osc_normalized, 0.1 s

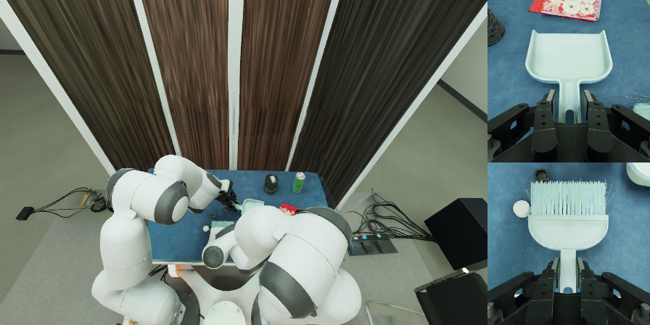R 243 29 79, 43 1 -90, 3 -100 0, 19. L 463 -33 72, -8 -64 -76, -99 13 0, 32. Camera -111 -57 1082, 66 -1 -75, 3 -100 3

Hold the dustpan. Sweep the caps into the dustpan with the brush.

[0.000, 0.000, 0.000, -0.001, 0.014, -0.001, 1.00, 0.000, 0.049, 0.025, 0.003, -0.001, 0.006, 1.00]
